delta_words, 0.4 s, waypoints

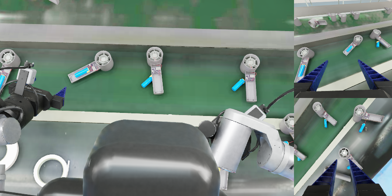R 233 1003 261, 25 92 29, 64 7 -76, 39. L -304 1045 447, 29 58 76, 95 -5 -32, 103. Camera 1143, 0 93 36, 100 0 0

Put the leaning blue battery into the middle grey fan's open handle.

R left 28 down 39 near 62 tipnear 13 cw 24 tipleft 5 close 1
